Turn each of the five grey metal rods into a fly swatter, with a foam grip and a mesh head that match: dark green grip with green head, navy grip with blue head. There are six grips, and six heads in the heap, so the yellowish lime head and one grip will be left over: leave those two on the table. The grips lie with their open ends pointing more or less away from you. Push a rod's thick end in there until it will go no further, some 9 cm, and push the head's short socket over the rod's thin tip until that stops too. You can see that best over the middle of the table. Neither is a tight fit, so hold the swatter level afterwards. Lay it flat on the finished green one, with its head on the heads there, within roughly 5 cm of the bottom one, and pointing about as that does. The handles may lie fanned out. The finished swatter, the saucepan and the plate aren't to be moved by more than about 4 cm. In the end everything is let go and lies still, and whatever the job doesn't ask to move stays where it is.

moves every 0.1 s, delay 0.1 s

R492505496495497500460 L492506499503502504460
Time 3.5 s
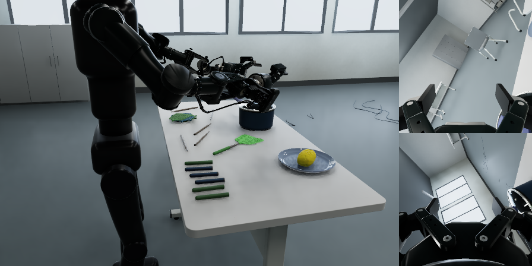C520 R577568551570515570542412477089e482549465 L571566607590506458526413543088e451540638

R484509493490495500460 L485511499506504508460
R478514488486493499466 L478516500509505511460
R473516486484491499485 L474518500510506513479
R472517484483491499495 L472518500510507514491
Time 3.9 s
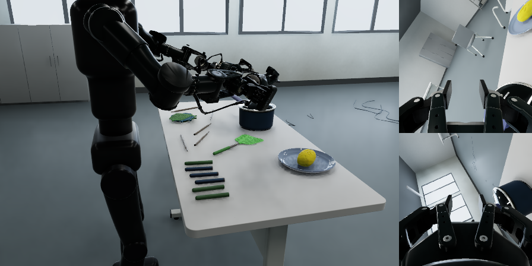C520 R568573547562528573542409498044e481547458 L563573605585525453542415530038e447536644

R472516484484491499500 L473518501511507513500
R473517485484491499500 L474516500511507513500
R472517485483491499500 L474516499511507513500
R472516485483491499500 L474515499511507513500
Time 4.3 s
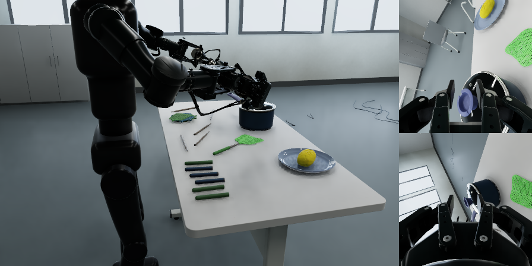C520 R556579540553544573540412525043e479542449 L551582604572549450561422512036e444530650

R473516485483491499500 L474516499511507513500
R473516485483491499500 L475515499510506512500
R473514486484491499500 L475516498510506512500
R472514486484491499500 L474516498511507513500
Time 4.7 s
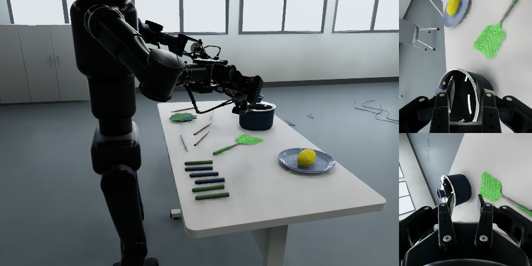C520 R546586534545559567535419548043e478537444 L541589604558566453574433497036e444525652

R472514486483490499500e504475490 L474515498511508513500e512478499
R473514486483490499500e506472492 L475515498511507513500e515476497
R476511485484491498500 L476514500511507513500
R475512486484491498500 L476515497510507513500
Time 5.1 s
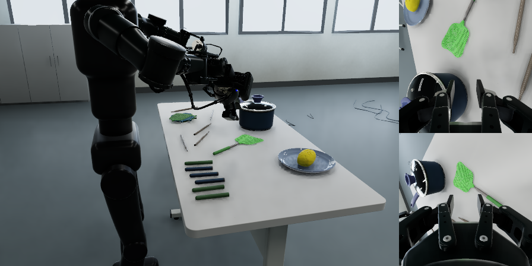C520 R534592527537574556526434570043e479529440 L529597603538583460585452480036e449518651

R473514486484491499500 L475516497511507513500
R473513487484491499500e509479502 L476515498511508512500
R473513487484491499500e515467506 L477514499511508512500
R476511486483490498500 L477515498511508513500
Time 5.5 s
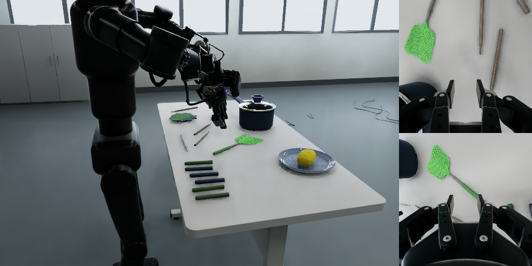C520 R521599519530587540515455588043e482521442 L515606603513595471590477464036e459509643

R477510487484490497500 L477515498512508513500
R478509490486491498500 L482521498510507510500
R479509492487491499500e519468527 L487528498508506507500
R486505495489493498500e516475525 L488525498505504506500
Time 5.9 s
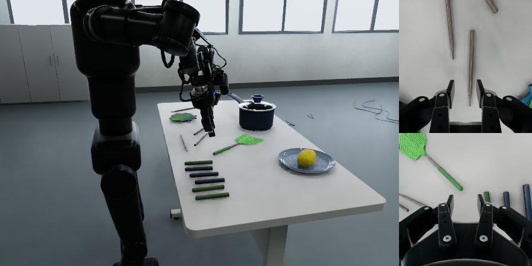C520 R511604513526594523503475597043e489509449 L507615603497599484589496454036e468505632

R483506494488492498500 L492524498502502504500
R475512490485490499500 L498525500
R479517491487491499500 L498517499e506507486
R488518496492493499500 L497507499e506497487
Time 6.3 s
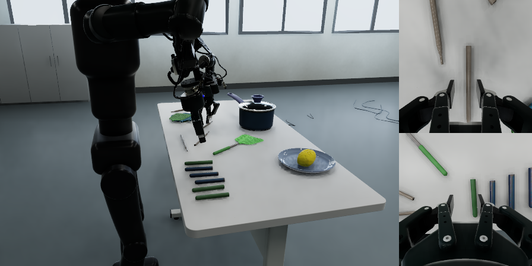C520 R505607509526596510494491599043e495502460 L505623602493599486588500453036e470510626

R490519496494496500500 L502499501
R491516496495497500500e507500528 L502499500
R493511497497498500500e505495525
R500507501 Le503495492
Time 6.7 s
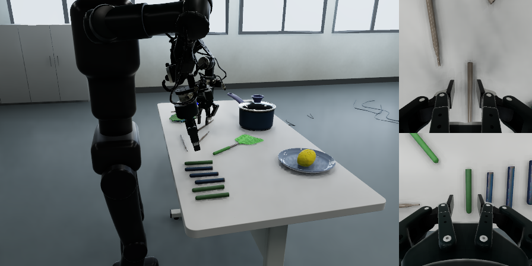C520 R500614507526596503488500599043e498503471 L505624602493599486588500453036e472509623

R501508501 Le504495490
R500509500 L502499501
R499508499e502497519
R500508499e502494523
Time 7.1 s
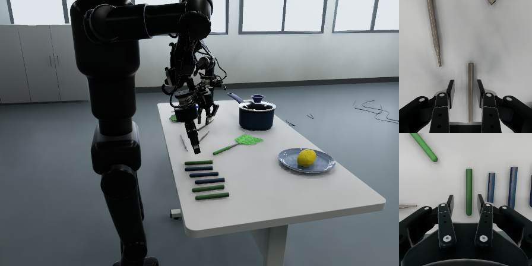C520 R500618507525597503489499599043e499503475 L505624602493599486588500452036e473508621

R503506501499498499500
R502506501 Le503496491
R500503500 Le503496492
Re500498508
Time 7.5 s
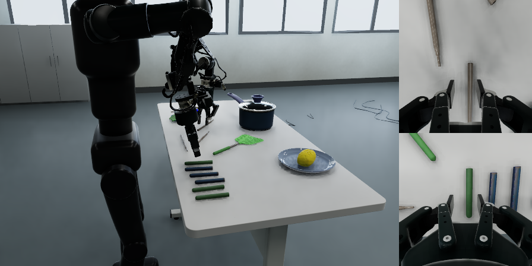C520 R501619508527596503487500599043e499503480 L504624602493599486588500453036e473507620

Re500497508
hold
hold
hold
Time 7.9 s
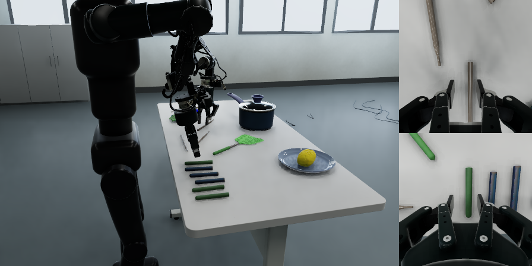C520 R501619508526596503487500599043e499502481 L505624602493599486588500453036e473507620

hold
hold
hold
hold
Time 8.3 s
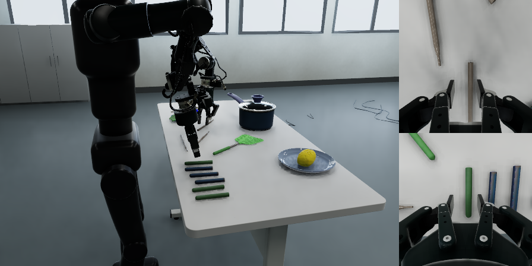C520 R501620507526596503487500599043e499502481 L505624602493599486588500453036e473507620

hold
L503501509
L506502518
L505503524
L503503522
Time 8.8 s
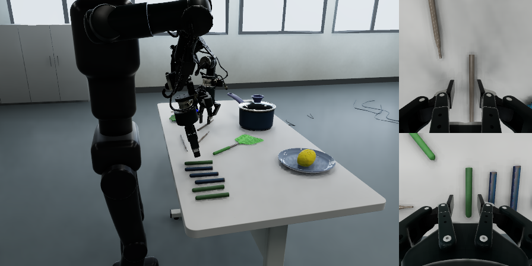C520 R501619507526596503487500599043e499502481 L507624606493599486588499452036e473508620

L503503518
L502503515
L500502511e501503497
L499502510e501501496
